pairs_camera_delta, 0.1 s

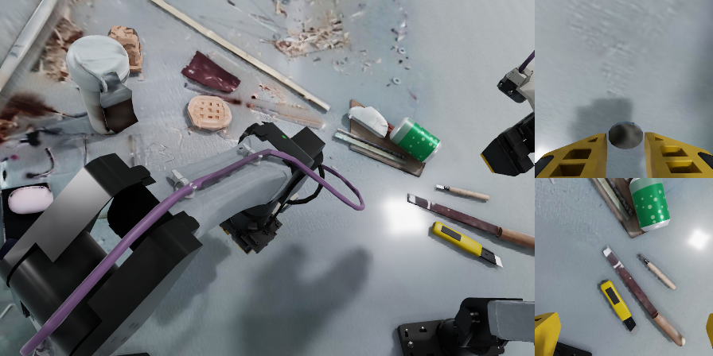R 382 -57 637, -22 16 96, 82 -51 27, 92. L -49 94 671, -25 48 84, 71 68 -18, 20. Camera 697, 23 -46 -86

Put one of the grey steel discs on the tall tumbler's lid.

R: grip=+1 | L: position x=+6 y=-7 z=-14 rotation rx=+0.9 ry=+1.1 rz=-0.3 grip=-20
